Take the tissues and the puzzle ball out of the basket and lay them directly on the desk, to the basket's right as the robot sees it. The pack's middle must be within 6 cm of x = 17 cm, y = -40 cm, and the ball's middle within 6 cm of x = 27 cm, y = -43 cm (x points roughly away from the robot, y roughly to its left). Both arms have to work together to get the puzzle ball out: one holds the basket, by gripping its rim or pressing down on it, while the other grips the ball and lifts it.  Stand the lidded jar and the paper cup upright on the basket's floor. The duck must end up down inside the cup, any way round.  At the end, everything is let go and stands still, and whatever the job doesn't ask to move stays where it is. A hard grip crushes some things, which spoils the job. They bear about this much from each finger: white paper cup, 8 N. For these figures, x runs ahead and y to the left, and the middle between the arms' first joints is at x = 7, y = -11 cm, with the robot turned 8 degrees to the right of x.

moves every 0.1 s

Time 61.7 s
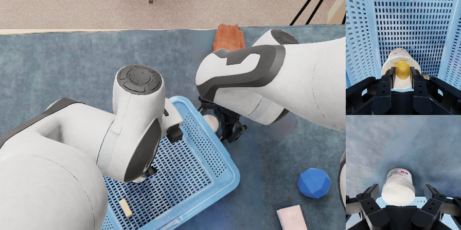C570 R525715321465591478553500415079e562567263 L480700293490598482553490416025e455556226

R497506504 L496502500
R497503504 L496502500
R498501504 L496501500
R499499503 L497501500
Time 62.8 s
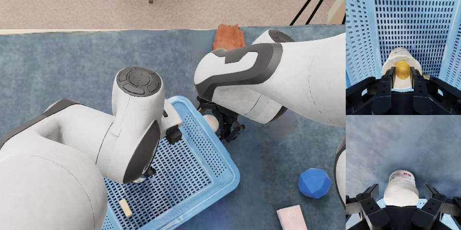C570 R524717322464591478553500415079e562568265 L479700293490598483553491416025e455556226

R501498501
R501498501
hold
hold
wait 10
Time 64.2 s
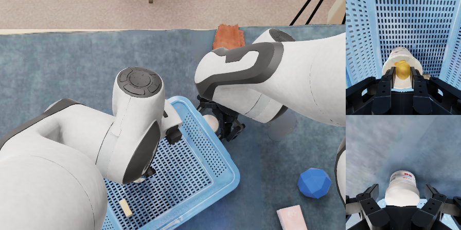C570 R524716323464591478553500415079e562568265 L479700293489598483553491416025e455556226

R500499499499500500460 L500499500500500500514
R500499499499500500460 L500499500500500500508
R500499499500500500460 L500499500500500500508
R500499500500500500460
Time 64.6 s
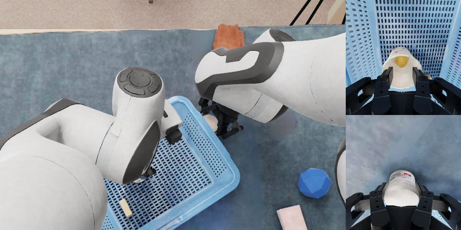C570 R524716322464591478553500415050e562568265 L479700293489598483553491416034e455556226

R500499500500500500460
R500499500500500500460
R511489507500500500460 L500491500
R522479514500500500460 L500482500
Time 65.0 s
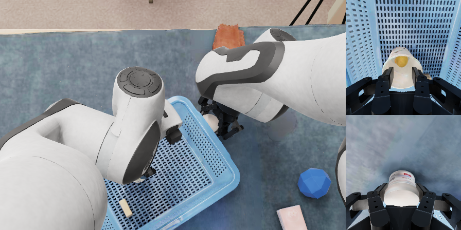C570 R524716322464590477553500415049e563568265 L479700293489598483553491416033e455556226

R528467517 L500477500
R532458518 L500473501
R531455515 L501472502
R524465509500498497490 L501478501
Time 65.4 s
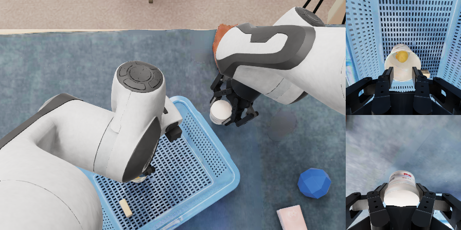C570 R532705329461589478552502414049e565565259 L478695293488598484553493416033e454557219

R515464503500498496490 L499477502501500498500
R508462498500498496490 L498476503501500497500
R505456496499499496490 L496473504501501496500
R505463496499500495490 L497476503501501496500
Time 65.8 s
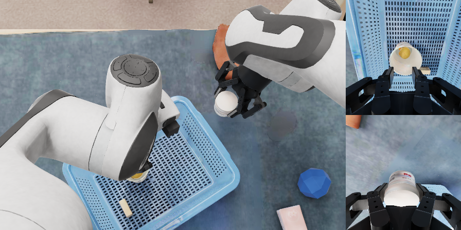C570 R533695329460589478553503415049e565562253 L477691295488598486554494416033e453558214

R497467489499500495490 L495478506501502496500
R489472481499500495490 L492481508501502496500
R481474473499500495490 L488482510501502496500
R484482475500500495490 L489486508500502496500
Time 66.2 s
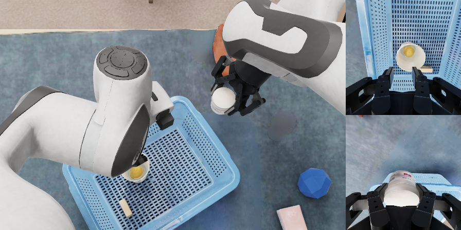C570 R529685327461589477554502416049e563559245 L475686297490599489554496416033e452560209

R479488471500501495490 L486489510500502497500
R475493468500502496490 L482491512500502498500e508503496
R469497465500502497490 L479492515500502498500e509502499
R474498471500502498490 L482493513
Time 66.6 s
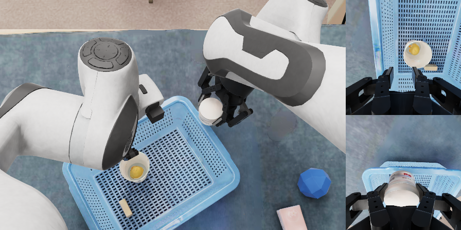C570 R520682318463590475555500417049e560557237 L471684301492599490554495416033e452560208

R473500471501503498490 L482493515501502498500
R472501472502503498490 L483493517502502497500
R469503470502504498490 L482493520503502497500
R475503474502503497490 L484494517502502497500
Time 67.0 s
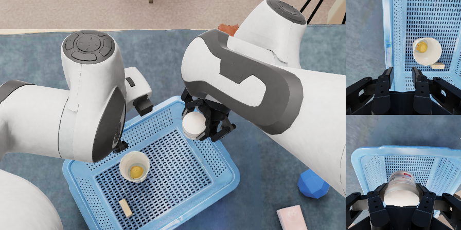C570 R512682311463589474555499417049e558556233 L467683304493599491554496416033e453560209

R477511475503503497490 L483495517501502497500
R477518477503503498490 L483496518501502497500
R475526476502504498490 L481496520502502497500
R482522481502503498490 L485497517501502497500
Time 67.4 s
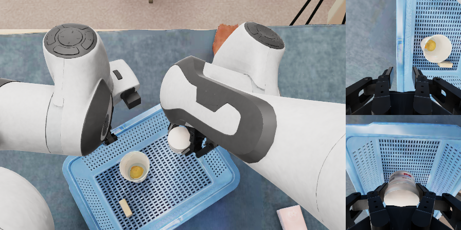C570 R504686304463590476555500417049e557556230 L462682308494600494554498416033e454560210

R487531487501503498490 L485498517501502497500
R491539493501503498490 L484499519500502496500
R492549496500503499490 L482500522500502496500
R494541498 L486501518499502496500
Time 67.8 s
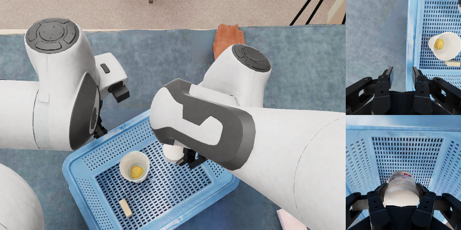C570 R501695299464591477554500416049e555557235 L456681312496600498555500416033e454559211

R495541499 L486501519499502496500
R496537501 L486501520500503496500
R495534503 L485501520500503497500
R494530503 L486501519500502497500
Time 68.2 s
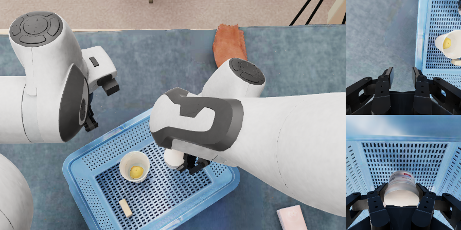C570 R502705298464590476553499415049e555559245 L452681316497600500554501416033e454558214

R493526504 L487501518499502497500
R493522504 L488501517499502497500
R493519505 L489501516499502497500
R493517504 L489502515499502497500
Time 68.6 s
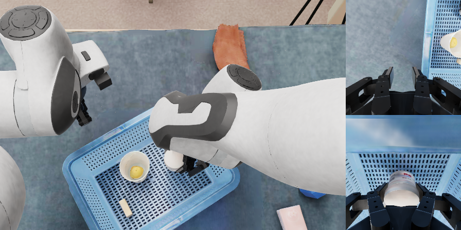C570 R502710298464590476553499415049e554561251 L449680319498600501554501416033e454558217

R493516504 L490502514500502497500
R494516504 L490502514500502497500
R494516504 L490502514499502497500
R495514504 L491501512499502498500
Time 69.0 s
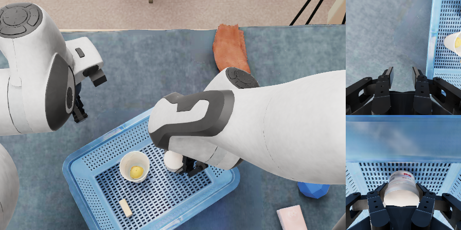C570 R501713298464590476553499415049e554563254 L447680321499600502554502416033e453557219

R494511504 L493501510499502498500
R495509504 L496502509499502498500
R495507504 L497502507499502498500
R495506504 L497502507499502498500
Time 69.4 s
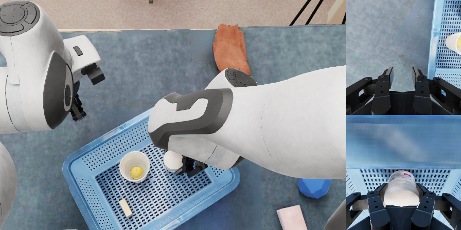C570 R501714299464590476553499415049e554563255 L447680322499600502554502416033e453557220

R495506503 L497502507498502498500
R495506503 L497502507498502498500
R496506503 L497502507498502498500
R496506503 L497502507498502498500
R496506503 L496502506499502498500
R496506503 L497502505499502498500
R496506503 L498502504
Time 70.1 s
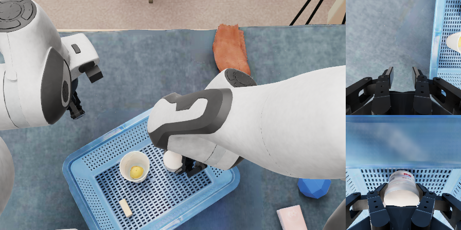C570 R501714299464590476553499415049e554564255 L446681323500600501554501416033e453556222

R496505502 L499501503
R497504502 L500500502
R499503502
R500501502
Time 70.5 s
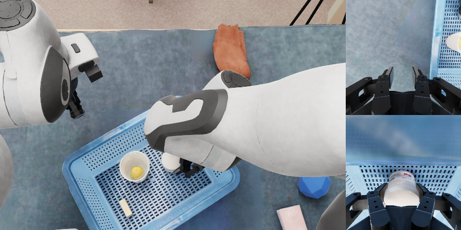C570 R500716299464590477553500415049e553564257 L446681323501600501553500415033e453556223

R501501502
R501500502
R501500502
R501500502
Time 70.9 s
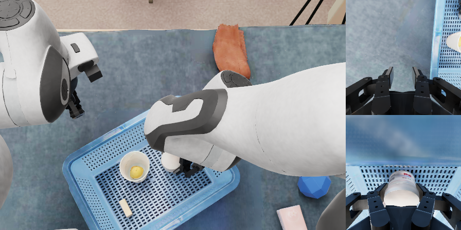C570 R500716299464590477553500415049e553564257 L446681324501600501553500415033e453556223

R501500502
R501500502
R501500501
hold
